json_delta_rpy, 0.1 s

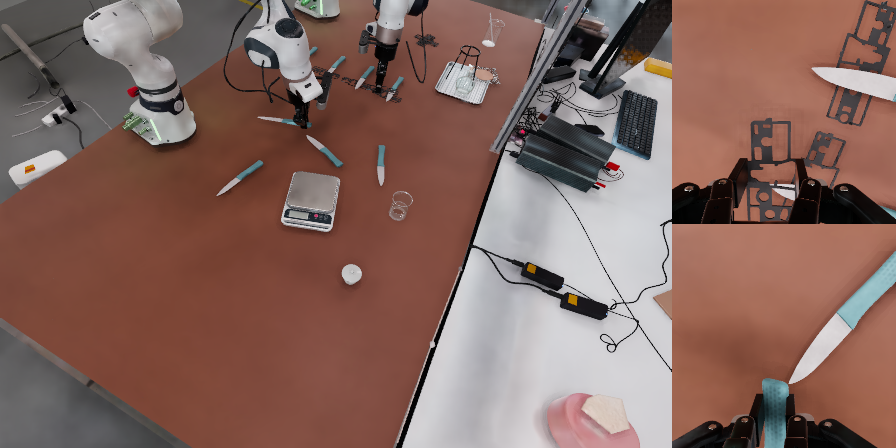R 364 -297 54, 1 22 -97, 30 -93 -21, 21. L 496 34 60, 1 -5 -100, -31 95 -5, 44. Camera 866 -1163 848, -21 55 -81, 88 46 8

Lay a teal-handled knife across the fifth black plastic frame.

{"right": {"position": {"x": 5.6, "y": 0.9, "z": -0.1}, "rotation": {"roll": 0.0, "pitch": 0.1, "yaw": -4.0}, "grip": 0.00}, "left": {"position": {"x": -0.5, "y": -13.5, "z": -3.4}, "rotation": {"roll": 0.1, "pitch": 0.1, "yaw": -3.4}, "grip": 0.05}}
